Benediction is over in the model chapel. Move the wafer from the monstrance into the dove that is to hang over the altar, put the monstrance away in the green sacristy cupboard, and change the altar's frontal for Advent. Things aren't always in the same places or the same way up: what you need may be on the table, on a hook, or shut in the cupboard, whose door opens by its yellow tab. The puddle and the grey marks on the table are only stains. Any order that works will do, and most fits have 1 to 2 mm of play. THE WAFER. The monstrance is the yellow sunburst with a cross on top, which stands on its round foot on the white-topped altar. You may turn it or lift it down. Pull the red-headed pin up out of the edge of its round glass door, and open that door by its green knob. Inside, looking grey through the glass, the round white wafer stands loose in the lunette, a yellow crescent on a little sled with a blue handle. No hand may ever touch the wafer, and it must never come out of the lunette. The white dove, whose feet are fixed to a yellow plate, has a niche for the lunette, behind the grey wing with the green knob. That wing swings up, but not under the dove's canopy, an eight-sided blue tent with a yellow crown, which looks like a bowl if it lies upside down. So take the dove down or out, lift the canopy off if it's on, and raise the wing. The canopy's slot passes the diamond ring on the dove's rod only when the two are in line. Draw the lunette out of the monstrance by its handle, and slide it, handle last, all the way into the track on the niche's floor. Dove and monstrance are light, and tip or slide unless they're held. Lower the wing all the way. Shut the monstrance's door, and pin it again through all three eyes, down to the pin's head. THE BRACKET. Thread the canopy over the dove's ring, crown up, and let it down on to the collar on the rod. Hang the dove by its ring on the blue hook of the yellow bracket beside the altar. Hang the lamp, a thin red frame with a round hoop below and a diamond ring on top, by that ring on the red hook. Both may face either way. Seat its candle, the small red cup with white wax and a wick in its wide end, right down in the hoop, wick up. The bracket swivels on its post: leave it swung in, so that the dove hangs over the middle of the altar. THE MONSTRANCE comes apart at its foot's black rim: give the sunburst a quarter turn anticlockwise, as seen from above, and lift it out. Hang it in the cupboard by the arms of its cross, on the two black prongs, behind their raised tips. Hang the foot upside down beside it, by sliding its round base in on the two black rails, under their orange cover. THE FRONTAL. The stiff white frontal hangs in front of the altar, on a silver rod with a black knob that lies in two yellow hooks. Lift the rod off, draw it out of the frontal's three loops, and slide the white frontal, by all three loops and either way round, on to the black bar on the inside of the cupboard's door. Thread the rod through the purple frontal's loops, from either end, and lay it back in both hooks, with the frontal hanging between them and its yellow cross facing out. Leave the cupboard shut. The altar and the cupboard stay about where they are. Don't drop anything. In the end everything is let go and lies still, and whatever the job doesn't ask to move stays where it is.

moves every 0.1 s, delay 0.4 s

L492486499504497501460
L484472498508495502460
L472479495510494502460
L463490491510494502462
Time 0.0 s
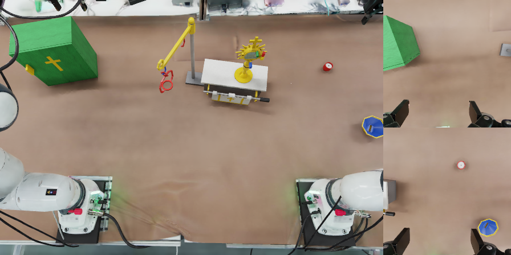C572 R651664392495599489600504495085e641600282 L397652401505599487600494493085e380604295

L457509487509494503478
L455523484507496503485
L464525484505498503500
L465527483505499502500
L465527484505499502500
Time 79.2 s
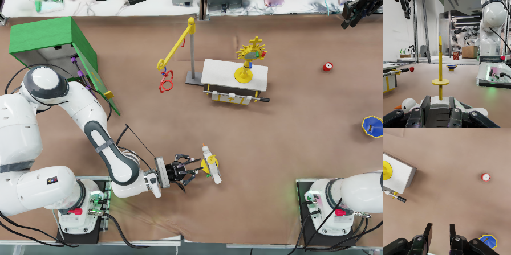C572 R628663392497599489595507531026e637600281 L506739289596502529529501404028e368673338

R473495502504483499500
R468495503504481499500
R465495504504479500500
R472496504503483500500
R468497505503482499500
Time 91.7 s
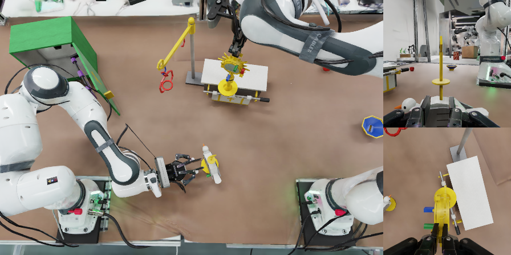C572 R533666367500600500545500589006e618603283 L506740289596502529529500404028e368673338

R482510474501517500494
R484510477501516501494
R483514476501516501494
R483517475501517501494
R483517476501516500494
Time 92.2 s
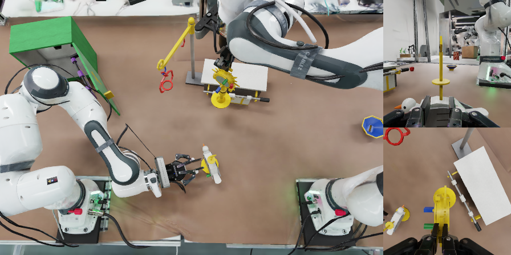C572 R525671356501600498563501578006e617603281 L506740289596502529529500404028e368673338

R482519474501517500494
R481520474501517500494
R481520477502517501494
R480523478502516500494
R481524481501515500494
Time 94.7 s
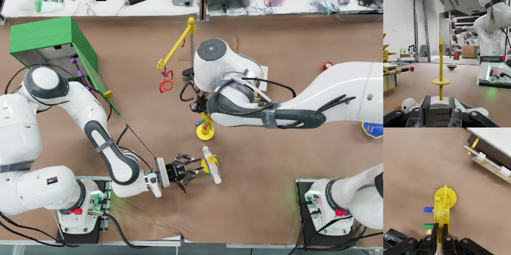C572 R510705331500600497593501537006e612604280 L506740289596502529529500404028e368673338

R494495508
R494496507
R495498505
R497500502
hold
hold
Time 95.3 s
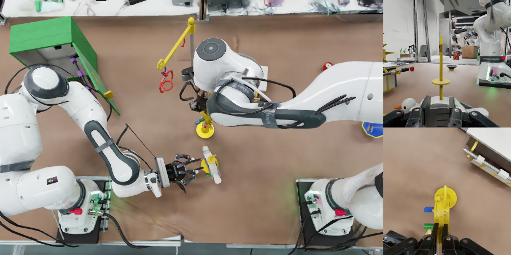C572 R509704333500600499593500537006e612604280 L506740289596502529529500404028e368673338

R503499499
R503498499
R503498499
R502498499
R502498499
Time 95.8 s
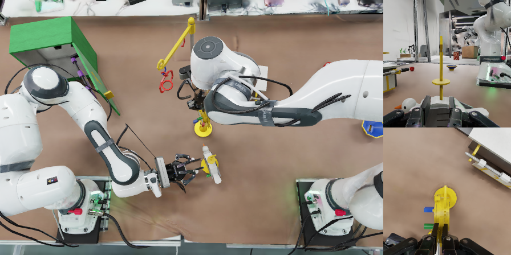C572 R508704334500600499593500538006e610605281 L506740289596502529529500404028e368673338

R502498499
R502498500
R502499500
R502499500
R502499499
R502499499
R502499499
R502499499
R502501499
R502504500
R502506500
R502508500
R502510499500501500494
R501511499
R501510499
R501507500
R501505500
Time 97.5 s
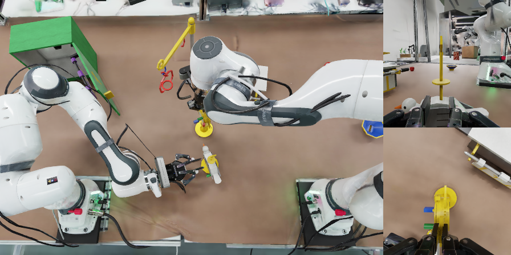C572 R508705334501600499593500537006e610605282 L506740289596502529529500404028e368673338

R500504500
R500503500
R500503500
R500503500
R500503500
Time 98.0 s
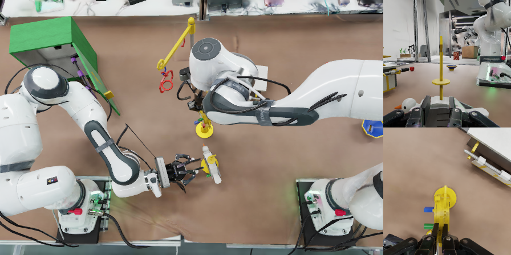C572 R508706334502600498593499537006e609605282 L506740289596502529529500404028e368673338

R500503500
R500503500
R501503500
R502503499
R502502499
R503502499
R503502499
R503502499
R503502499
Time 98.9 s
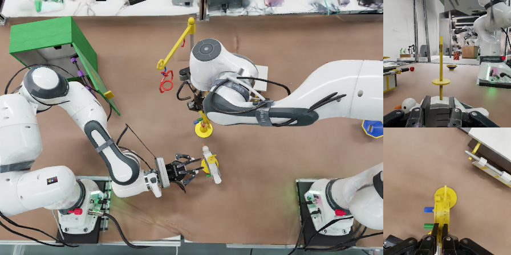C572 R508707334501600499593500537006e609605282 L506740289596502529529500404028e368673338

R503502499
R503502499
R503502499
R502502499
R502502500
R502502500
R502502500499500500520
R502502500499500500520
R502502500499500500520
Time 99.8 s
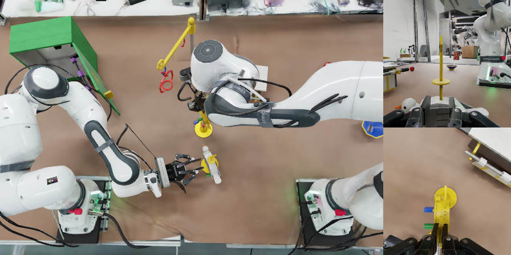C572 R508707334500600500593500537006e610605282 L506740289596502529529500404028e368673338

R501500499499500500508
R500498499
R499497499
R499497499
R500497499
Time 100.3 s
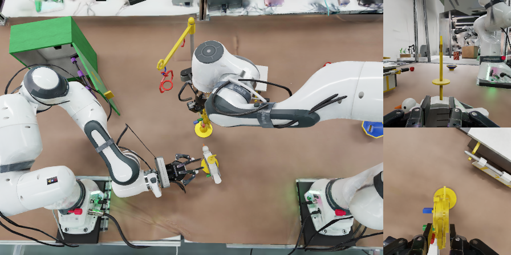C572 R508708334500600500593500537026e610605282 L506740289596502529529500404028e368673338

R500497499
R500497499
R500497499
R500494499
R500491499
R500487499
R500485498
R500478498
R500471498
R500475497497499499500
R499483497497499499500
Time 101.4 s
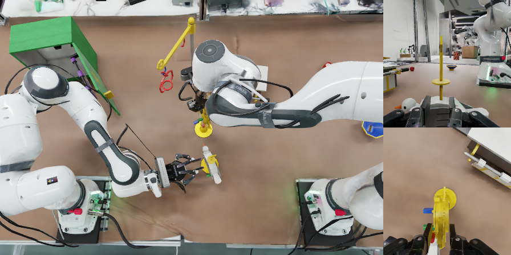C572 R508706334499600501593501536026e611604281 L506740289596502529529500404028e368673338

R499492496497499499500
R499498496497499499500
R499500495496499499500
R499500495496499499500
R499500496497499499500
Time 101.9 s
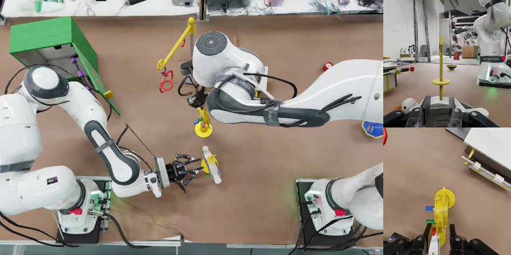C572 R508699335499600502593500536026e612603279 L506740289596502529529500404028e368673338

R499499496497499499500
R499499496497499499500
R499499496497499499500
R499499496497499499500
R499499496497499499500
R498499497497499499500
R497499498
R496500499
R496502500
R496503500
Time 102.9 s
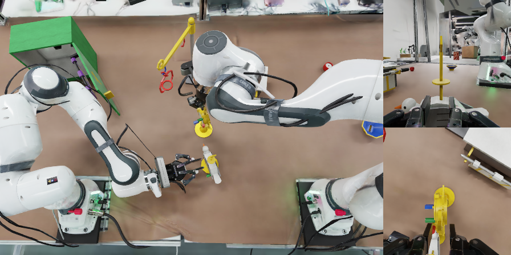C572 R509698334500600500594500535026e612603279 L506740289596502529529500404028e368673338

R496503500
R497503501
R497503501
R498502502
hold
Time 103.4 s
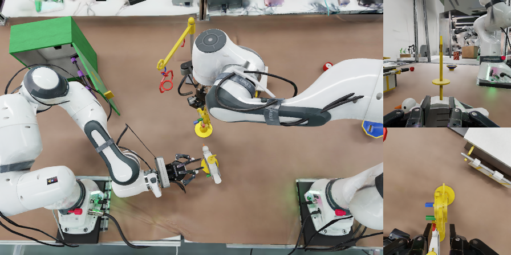C572 R509698333500600499593500536026e612603279 L506740289596502529529500404028e368673338

hold
hold
hold
hold
L499500501502501500500e500497500
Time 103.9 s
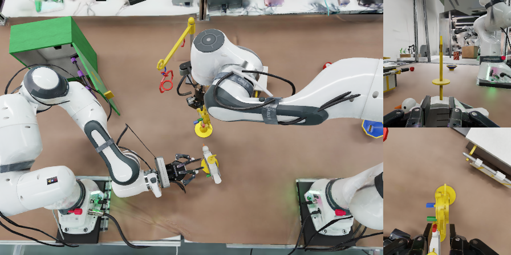C572 R508699334500600499593500537026e611604280 L506740289596502529529500404028e368673338

L498499504507502500500e502490500
L496496507516503500500e505479499
L493493512526504500500e510465497
L489490516537506500500e516448494
L486484519546508499500e523430490
L484476519554510498500e530415484
L485468514561512497500e538402476
L485459507566515495500e545394466
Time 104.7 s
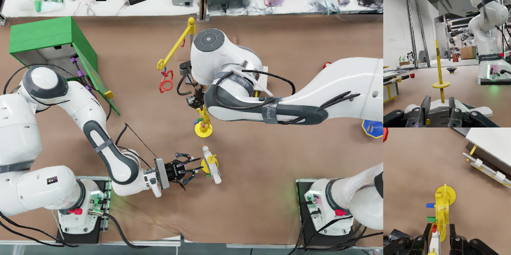C572 R508698334500600499593500536026e611604280 L506738289596499528528511405028e368672338

L486451499570517493500e549390454
L485445491573519491500e549389442
L483441483574521488500e547392430
L480440476573523486500e544397419
L476441469572524484500e539405409
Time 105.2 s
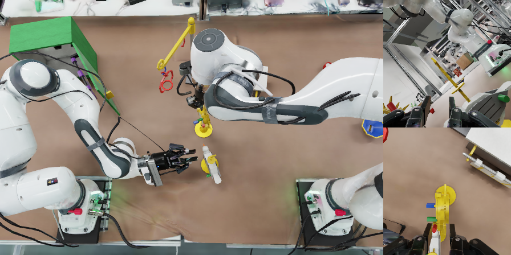C572 R508698334500600499593500536026e611604280 L500732296597483515523566429028e371654335

L473443465569525483500e533414401
L470446461565526482500e527425396
L467450459561526482500e520436393
L466454460556526482500e514447394
L465459461551526483500e508458397
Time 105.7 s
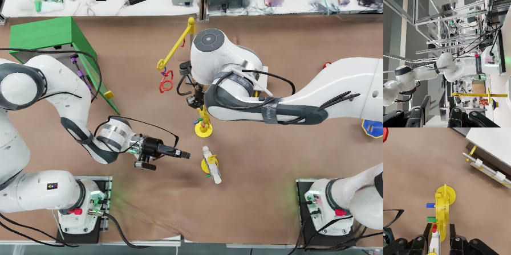C572 R508698334500600499593500536026e611604280 L491713291591473468531594510028e383621315

L465464464544525484500e503468404
L467467468538523486500e498477413
L471471472531520487500e495484425
L476476478524516490500e495489439
L483482483516511494500e496493454
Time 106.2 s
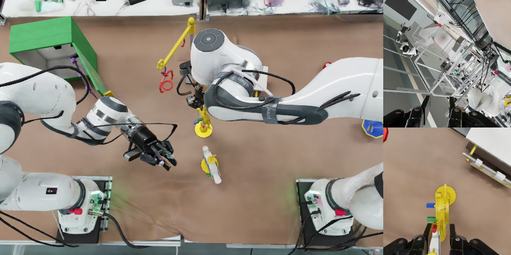C572 R508698334500600499593500536026e611604280 L480700279573489432558563552028e388602289

L490486487509508497500e497496468
L494489489505505498500
L496490490503504499500
L496490491502504499500
L496490491501504499500
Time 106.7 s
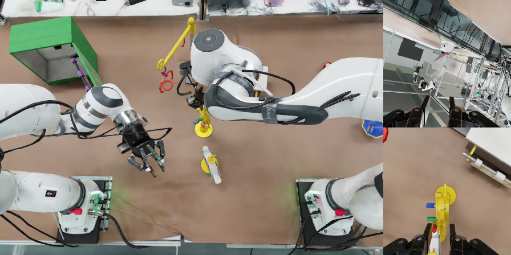C572 R508698334500600499593500536026e611604280 L470693272556509418577531556028e388596267

L497490492501503499500
L497490492501503500500
L497489492501503500500
L497489492501503500500
L498489492501503500500
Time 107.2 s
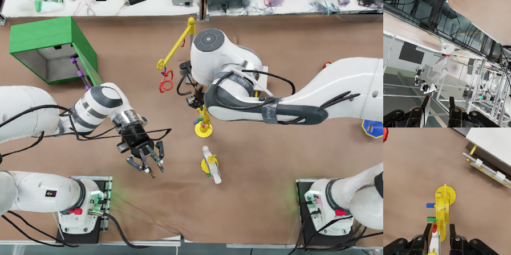C572 R508698334500600499593500536026e611604280 L469693271555511417578529556028e388596265

L498489492501503500500
L498489493501503500500
L498489493501503500500
L498489493501503500500
L500488504503502499500e499499489
L505484534506498499500e499500498
L508479579512492499500e497501511
L506473628518486499500e493503526
L504477608514489500500e494503524
L494473630515486501500e489505537
L481471645516483501500e484507545
L485478614512487501500e486507540
L472474621512486502500e482508542
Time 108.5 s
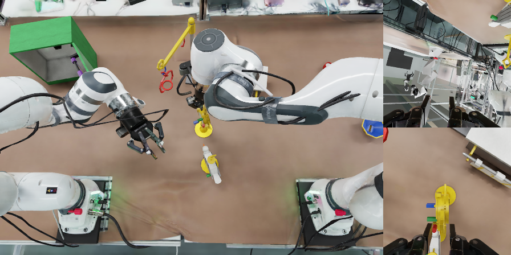C572 R508698334500600499593500536026e611604280 L470689292564519425572520567028e386596267

L468475611510487502500e480509539
L471477593509489502500e481508532
L481481561505494501500e485506524
L494487532
L505492512
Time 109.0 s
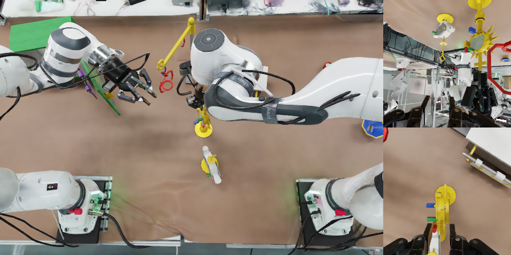C572 R508698334500600499593500536026e611604280 L461681337578532446555504583028e382597275

L510495504
L509495504
L507495505
L505494506
L505494506
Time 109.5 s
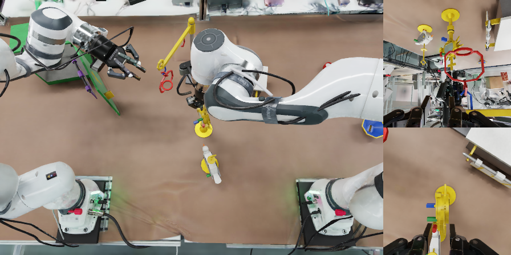C572 R508698334500600499593500536026e611604280 L453677355582536456548498588028e377599282

L505494506
L505494506
L505494506
L504495505
L504497504
L502500502
L502501501
